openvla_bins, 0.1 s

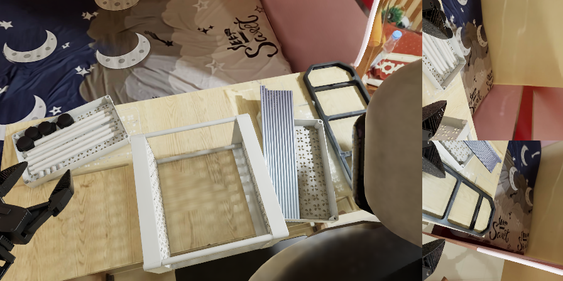R 530 -103 696, -46 -31 83, 83 -48 29, 92. L -342 49 602, 17 -73 67, 98 16 -8, 92. Camera 767, 0 -45 -89

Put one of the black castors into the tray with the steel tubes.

128 128 128 128 128 128 255 127 126 128 128 128 128 255
